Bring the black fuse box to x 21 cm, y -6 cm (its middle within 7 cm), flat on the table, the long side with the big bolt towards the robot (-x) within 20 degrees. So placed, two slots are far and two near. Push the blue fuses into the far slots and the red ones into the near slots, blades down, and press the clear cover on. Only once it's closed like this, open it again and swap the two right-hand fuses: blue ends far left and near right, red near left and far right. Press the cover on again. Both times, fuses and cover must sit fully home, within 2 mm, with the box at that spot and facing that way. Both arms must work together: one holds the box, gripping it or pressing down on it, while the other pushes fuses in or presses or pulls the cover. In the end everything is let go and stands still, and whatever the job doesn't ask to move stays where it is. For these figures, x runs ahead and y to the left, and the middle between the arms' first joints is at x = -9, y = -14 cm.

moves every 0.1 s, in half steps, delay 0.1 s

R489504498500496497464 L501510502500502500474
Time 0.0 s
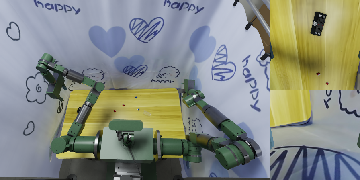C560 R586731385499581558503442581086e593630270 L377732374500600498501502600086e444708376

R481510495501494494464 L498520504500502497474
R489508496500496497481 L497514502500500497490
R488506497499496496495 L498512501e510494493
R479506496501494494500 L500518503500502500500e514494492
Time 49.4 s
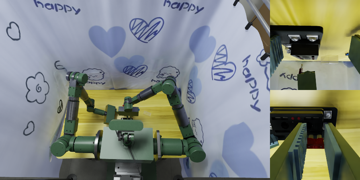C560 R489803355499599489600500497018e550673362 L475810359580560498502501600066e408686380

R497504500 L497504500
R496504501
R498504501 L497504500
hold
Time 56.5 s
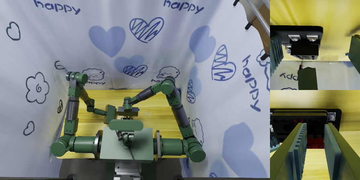C560 R488804355499599489600501497018e549674363 L475810359580560498502501600066e408686380

R498506501 L497504500
R498504501 L497504500
R498504501 L498504501
R498506501
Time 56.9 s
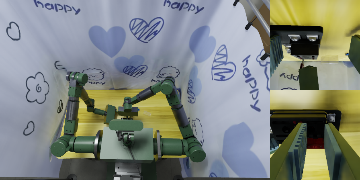C560 R488805355499599489600500497018e549674363 L475810359580560498502501600066e408686380

R500506500 L497504500
R500504500 L497504500
R500504503 L497504500
R498506501 L497504500
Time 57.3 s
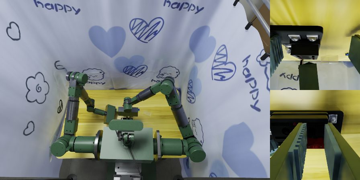C560 R488806355499599489600500497018e548675363 L475810359580560498502501600066e408686380

R500506500e504512509 L497504500
Re506510511 L497504500
R500502500 L497504500
R500504500 L497504500
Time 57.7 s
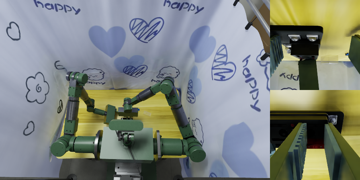C560 R488807355500599489600500498018e548676364 L475810359580560498502501600066e408686380

R502504499 L497504500
R502504499 L497504500
L497504500
L497504500
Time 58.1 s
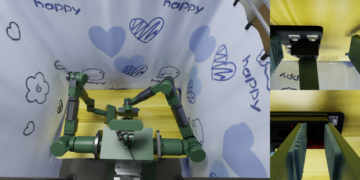C560 R488808355499599489600500498018e548676364 L475810359580560498502501600066e408686380

L497504500
L497504500
L497504500
L497504500
hold
L497504500
L497504500
L497504500
L497504500
L497504500
L497504500
L497504500
R500500500500500500514 L497504500
R500500500500500500510 L497504500
L497504500
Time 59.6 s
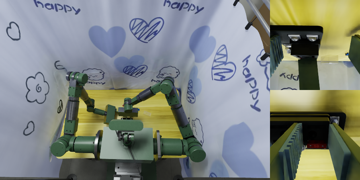C560 R488808355499599489600501497027e548676364 L475810359580560498502501600066e408686380

L497504500
L497504500
L497504500
R500494500 L497502500
R500490500 L500500500
R500488500
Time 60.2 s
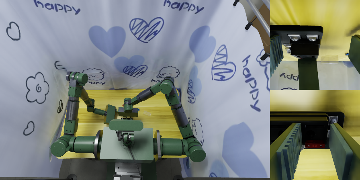C560 R488807355500599489600500497028e549676364 L475810359580560498502501600066e408686380

R500488500
R501488502
R501490502
R500490500
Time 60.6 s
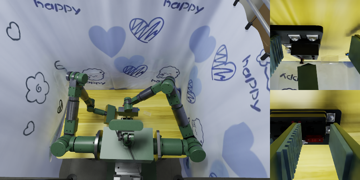C560 R488805355499599489600500497028e550675364 L475810359580560498502501600066e408686380

R502492499
R502492499
R500492500
R501494502
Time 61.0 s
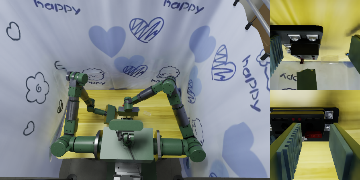C560 R488803355500599489600500497028e550674364 L475810359580560498502501600066e408686380

R501496502500500500522
R500496500500500500522
R500496500500500500507
R500494500
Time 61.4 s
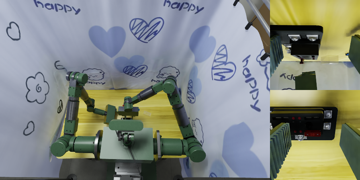C560 R489802355500599489600500497050e551673364 L475810359580560498502501600066e408686380

R500494500
R501496502
R501496502
R500494500e494488489
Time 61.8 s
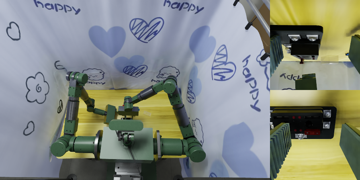C560 R489801355500599489600500497050e551673363 L475810359580560498502501600066e408686380

R502494499e494488489
R501496502
R500496500
hold
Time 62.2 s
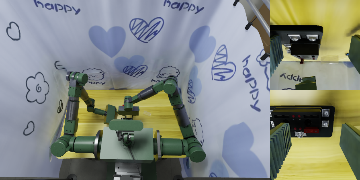C560 R489800355499599489600500497050e551672362 L475810359580560498502501600066e408686380

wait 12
R497502510503494500500e500502503
R489508531509482506500e502510509
R478514560516468511500e505518516
R468518580523454513500e507528522
R462520589528448514500e507534525
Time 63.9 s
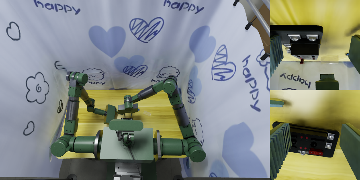C560 R486802365496600498598505517050e552674364 L475810359580560498502501600066e408686380

R461518590530444513500e508536527
R462514585530446510500e508536524
R466512571528452507500e506532521
R473508551521462504500e505526516
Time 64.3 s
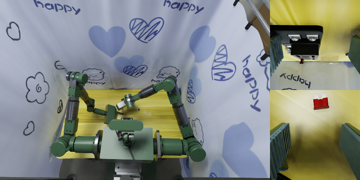C560 R476806385483597518579503561050e553681369 L475810359580560498502501600066e408686380

R485504529511478502500e503516510
R493502510503492500500e501508504
hold
hold
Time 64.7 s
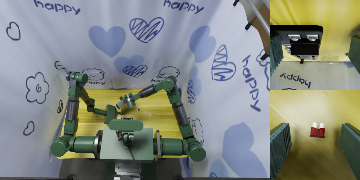C560 R474806389480596521573500568050e554684371 L475810359580560498502501600066e408686380

hold
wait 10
R501508502500502500480
R502516503500502500480
R502524503500502500494
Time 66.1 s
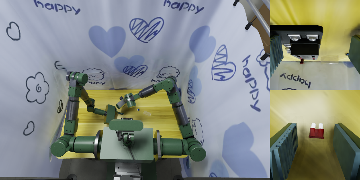C560 R475808390480596521574501568032e554685372 L475810359580560498502501600066e408686380

R501526502
R500516500
R500510500
R500512500
